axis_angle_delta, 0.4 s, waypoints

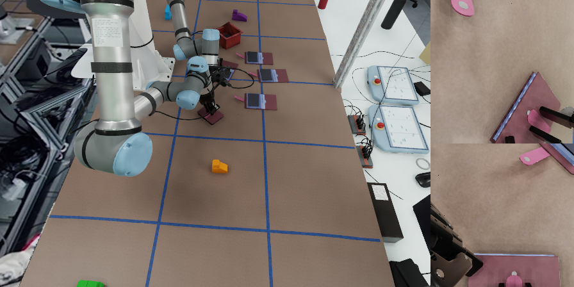R 347 -266 28, 15 15 -98, 73 -68 0, 25. L 332 -211 26, -1 -61 -80, -2 -80 61, 0. Camera 407 -1153 1001, -2 59 -81, 100 6 1

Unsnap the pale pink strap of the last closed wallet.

right position: 0.0 0.2 -0.1; rotation: 0.64 -0.16 0.75 0.1; gripper: 2.3
left gripper: 0.0
